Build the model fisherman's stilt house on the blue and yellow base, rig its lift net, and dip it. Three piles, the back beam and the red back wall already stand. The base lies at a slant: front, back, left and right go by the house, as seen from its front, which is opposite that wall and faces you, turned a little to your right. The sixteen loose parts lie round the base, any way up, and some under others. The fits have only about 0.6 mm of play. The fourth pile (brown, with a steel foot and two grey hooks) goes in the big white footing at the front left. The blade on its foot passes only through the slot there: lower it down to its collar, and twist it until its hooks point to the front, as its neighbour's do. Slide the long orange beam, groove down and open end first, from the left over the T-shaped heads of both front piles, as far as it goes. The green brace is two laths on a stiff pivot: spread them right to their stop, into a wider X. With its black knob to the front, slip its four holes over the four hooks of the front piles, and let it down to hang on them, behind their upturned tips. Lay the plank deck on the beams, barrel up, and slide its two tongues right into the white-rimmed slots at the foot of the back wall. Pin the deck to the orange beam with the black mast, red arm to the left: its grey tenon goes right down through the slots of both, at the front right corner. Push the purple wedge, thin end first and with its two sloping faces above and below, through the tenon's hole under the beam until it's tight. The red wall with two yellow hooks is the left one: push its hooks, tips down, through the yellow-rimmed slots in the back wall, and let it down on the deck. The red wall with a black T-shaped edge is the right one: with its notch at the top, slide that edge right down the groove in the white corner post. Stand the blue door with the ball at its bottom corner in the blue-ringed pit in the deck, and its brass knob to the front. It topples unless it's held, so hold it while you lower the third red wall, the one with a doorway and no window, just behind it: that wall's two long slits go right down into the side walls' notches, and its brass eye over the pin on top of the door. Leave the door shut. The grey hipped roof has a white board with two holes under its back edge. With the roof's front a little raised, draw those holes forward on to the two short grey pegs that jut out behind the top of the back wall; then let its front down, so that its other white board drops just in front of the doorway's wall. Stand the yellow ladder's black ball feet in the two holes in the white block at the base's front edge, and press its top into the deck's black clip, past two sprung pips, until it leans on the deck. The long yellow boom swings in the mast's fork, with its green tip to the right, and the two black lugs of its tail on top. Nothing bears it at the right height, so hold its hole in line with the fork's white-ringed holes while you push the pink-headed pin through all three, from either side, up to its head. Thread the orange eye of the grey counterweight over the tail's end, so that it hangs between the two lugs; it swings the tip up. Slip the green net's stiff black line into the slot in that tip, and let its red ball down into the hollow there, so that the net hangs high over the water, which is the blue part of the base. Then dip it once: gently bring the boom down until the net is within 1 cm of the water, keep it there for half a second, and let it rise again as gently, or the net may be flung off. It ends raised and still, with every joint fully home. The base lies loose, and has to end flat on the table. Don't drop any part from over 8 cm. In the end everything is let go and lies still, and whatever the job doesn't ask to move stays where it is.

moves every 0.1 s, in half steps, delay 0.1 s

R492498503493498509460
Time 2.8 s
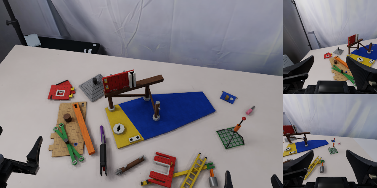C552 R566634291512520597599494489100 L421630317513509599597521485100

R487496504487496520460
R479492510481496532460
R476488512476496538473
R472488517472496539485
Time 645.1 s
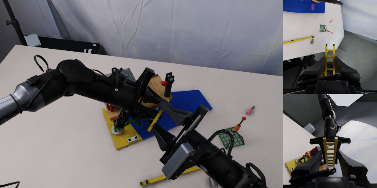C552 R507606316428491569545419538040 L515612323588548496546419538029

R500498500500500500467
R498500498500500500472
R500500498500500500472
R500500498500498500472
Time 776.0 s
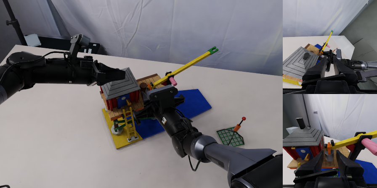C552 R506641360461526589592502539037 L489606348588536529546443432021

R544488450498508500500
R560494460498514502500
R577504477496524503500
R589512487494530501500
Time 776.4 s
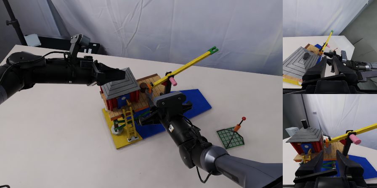C552 R512639353465526590593503536037 L489606348588536529546443432021

R588514493494530501500
R590518493492532501500
R592520491492532501500
R589520489492532501500
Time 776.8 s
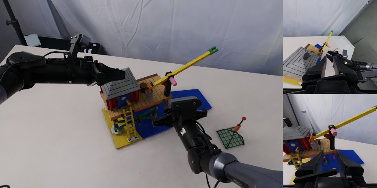C552 R525641351479529593598505520037 L489606348588536529546443432021

R591522485492532501500
R590522483492532501500
R586522482492530501500
R587524477490532500500
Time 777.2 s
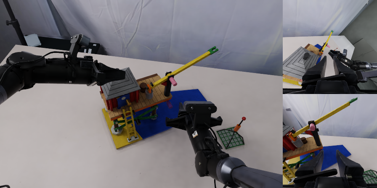C552 R539644350495533594600506503037 L489606348588536529546443432021

R589526473490534500500
R583526472490532500500
R584526466490532500500
R585528464490530500500
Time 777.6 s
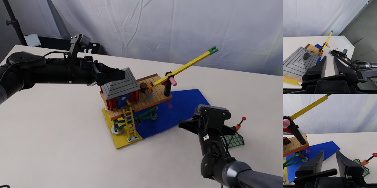C552 R552648346512538592599506485037 L489606348588536529546443432021

R581526462490530500500
R578528459490530500500
R580528454488532500500
R576528455488530500500
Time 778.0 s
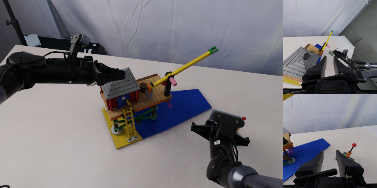C552 R564652340527542587595504469037 L489606348588536529546443432021

R568526460490526500500
R557526464490522500500
R548522470492518499500
R538522473492516499500
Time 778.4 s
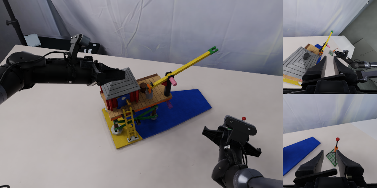C552 R574656335538546580589503455037 L489606348588536529546443432021

R529518479494512499500
R523518490494508499500
R520520499494504499500
R517522503
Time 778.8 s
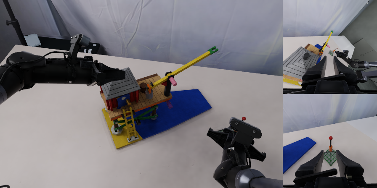C552 R578657333543547577587502450037 L489606348588536529546443432021

R514518510
R511514514
R509512517
R506510511
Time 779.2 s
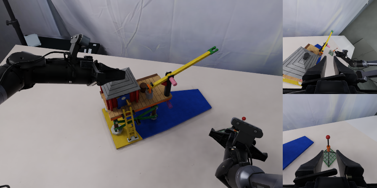C552 R581659334544549575586500449037 L489606348588536529546443432021

R503508508
R503506504
R503504504
R503504504
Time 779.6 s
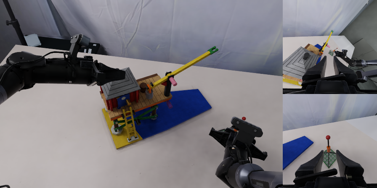C552 R581660334544549575586500450037 L489606348588536529546443432021

R503504504
R500504502
hold
hold
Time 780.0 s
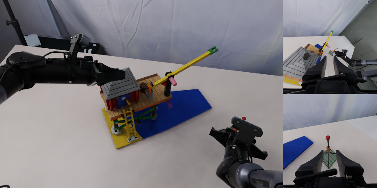C552 R581660335544549575586500450037 L489606348588536529546443432021

hold
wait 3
R502508510
R503518518500502500500
R503514516
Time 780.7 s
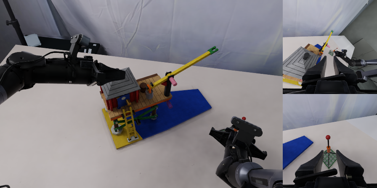C552 R581661336544549575586500450037 L489606348588536529546443432021

R505512515
R507510515
R507510517
R504506512
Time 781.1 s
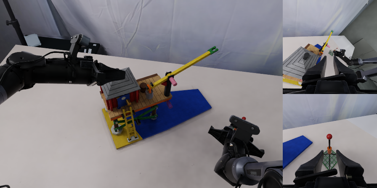C552 R582664338544550575586500449037 L489606348588536529546443432021

R504502512
R506502511
R508504513
R511506514
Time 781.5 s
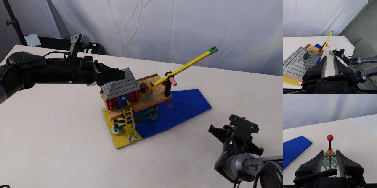C552 R583665340544550575586500449037 L489606348588536529546443432021

R508504511
R503500506
hold
hold
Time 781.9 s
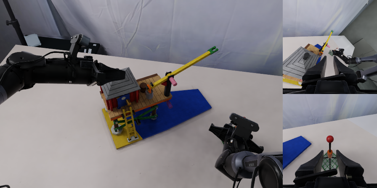C552 R584667341544550575586500449037 L489606348588536529546443432021

hold
R500498502502500498463
R500498500502500498463
R500498500500500500477
R498500500500500500489
